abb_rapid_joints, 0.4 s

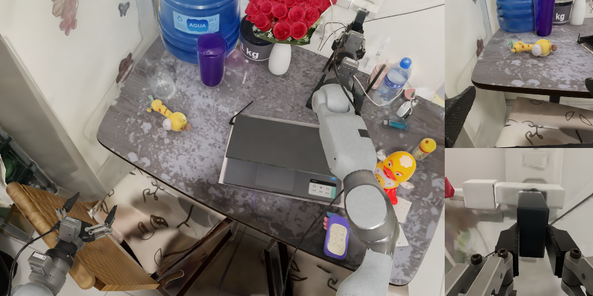R joints -151 -73 89 26 123 12 25, 965 -353 259, 94 -33 -7, -33 -94 -6, 25. L joints 11 24 60 -134 -77 -23 -8, 423 332 157, 93 -25 -27, -26 -97 -1, 100. Camera 78 7 1177, 45 1 -89, 6 -100 2
T_ROB_R: MoveAbsJ [-150.7,-73.3,88.9,26.4,122.5,12.4,24.6], vmax, fine, tool0;
T_ROB_R: g_MoveTo 25.4;
T_ROB_L: MoveAbsJ [11.1,24.5,59.7,-134.2,-76.6,-23.4,-7.6], vmax, fine, tool0;
T_ROB_L: g_MoveTo 100.4;

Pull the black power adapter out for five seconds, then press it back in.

T_ROB_R: MoveAbsJ [-151.6,-74.6,89.2,23.0,122.8,11.6,23.2], vmax, fine, tool0;
T_ROB_R: g_MoveTo 0.0;
